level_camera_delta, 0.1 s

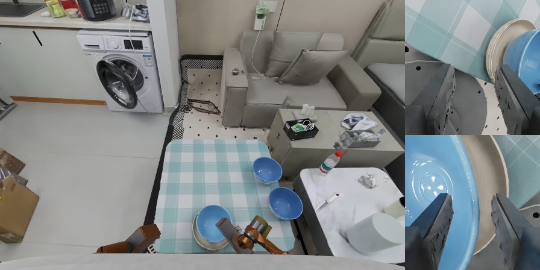R 126 944 243, -8 95 31, 64 29 -71, 22. L -177 846 204, 40 84 37, 71 -54 46, 22. Base. Camera 1056, 1 74 67, 100 -1 0

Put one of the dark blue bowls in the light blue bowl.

R501500500500500500498 L500500500500500500499 B500500500
